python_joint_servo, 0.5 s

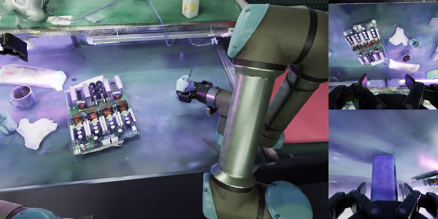R joints 72 -52 142 -231 -47 -26, 549 -149 68, 74 48 -47, -52 85 5, 87. L joints 72 -128 112 -104 -83 -14, 372 356 430, 50 -2 -87, 4 100 -1, 87. Camera -115 14 807, 60 -7 -80, -11 -99 0
right.servo_j([1.261, -0.901, 2.473, -4.025, -0.820, -0.455])
right.gripper.move(0.087)
left.servo_j([1.250, -2.226, 1.961, -1.817, -1.445, -0.245])
left.gripper.move(0.087)

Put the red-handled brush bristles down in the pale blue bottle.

right.servo_j([1.170, -1.071, 2.626, -3.888, -0.775, -0.591])
right.gripper.move(0.047)
left.gripper.move(0.088)
